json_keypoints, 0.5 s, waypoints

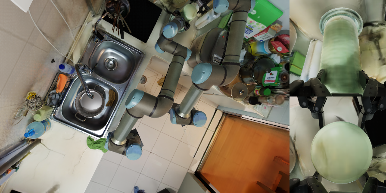R 726 -495 428, -6 17 -98, 94 34 0, 71. L 697 -415 429, 26 -72 -65, 94 34 0, 68. Camera 478 213 1555, -14 -15 -98, -39 -90 19
{"right": {"points": [733.4, -515.2, 546.3, 683.5, -511.0, 428.2, 768.7, -479.7, 428.2]}, "left": {"points": [665.9, -329.1, 506.3, 738.2, -400.2, 428.7, 655.8, -430.3, 429.0]}}

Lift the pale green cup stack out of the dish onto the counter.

{"right": {"points": [643.4, -406.6, 542.6, 594.2, -401.6, 424.7, 677.1, -371.1, 424.5]}, "left": {"points": [576.9, -221.0, 500.8, 649.7, -292.5, 423.9, 567.4, -322.6, 423.9]}}
